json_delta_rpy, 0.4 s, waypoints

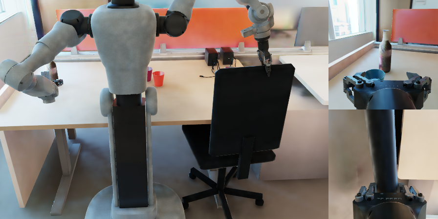R -3 -664 304, 1 -26 -97, 100 4 0, 47. L 297 458 153, 94 23 -23, 24 -97 1, 102. Camera -1460 -90 919, 87 -5 -48, -6 -100 0

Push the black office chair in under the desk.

{"right": {"position": {"x": 12.2, "y": 3.3, "z": 2.0}, "rotation": {"roll": 0.1, "pitch": 0.4, "yaw": -1.1}, "grip": 0.11}, "left": {"position": {"x": -0.1, "y": -0.2, "z": 0.8}, "rotation": {"roll": 0.6, "pitch": 0.5, "yaw": 0.0}}}
